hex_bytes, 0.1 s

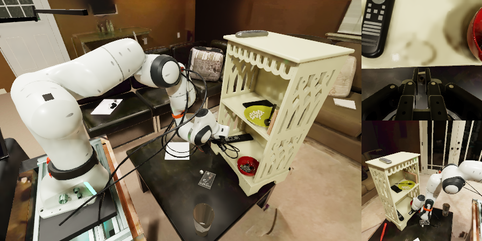R 242 769 756, 44 88 16, 34 0 -94, 14. Camera 915, -1 59 81, 100 2 0

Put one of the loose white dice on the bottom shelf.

85B7FE87C7FD7F580AFFF
